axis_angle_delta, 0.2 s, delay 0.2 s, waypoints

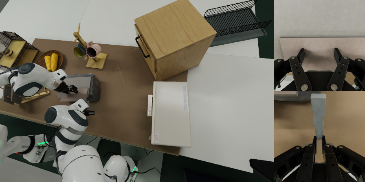R 318 -119 100, 20 4 -98, 19 -98 0, 14. L 429 49 137, 0 -1 -100, 19 -98 1, 71. Camera 255 -583 921, 30 20 -93, 20 -97 -15

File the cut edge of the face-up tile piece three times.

right position: -0.7 4.2 -0.1; rotation: 0.13 -0.97 -0.20 0.1; gripper: 0.0
left position: 0.0 0.0 -0.3; rotation: 0.79 -0.32 0.51 0.3; gripper: 7.0
